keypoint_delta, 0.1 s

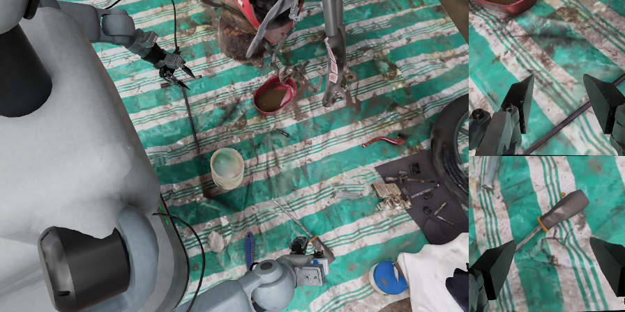R 219 1001 99, 47 83 30, 11 28 -95, 70. L -156 991 682, 64 76 -14, -37 14 -92, 46. Camera 1150, 0 93 37, 100 0 0

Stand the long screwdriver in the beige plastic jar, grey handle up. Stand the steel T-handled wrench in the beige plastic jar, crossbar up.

R523509514499508487472510497 L501514513479510499489510484
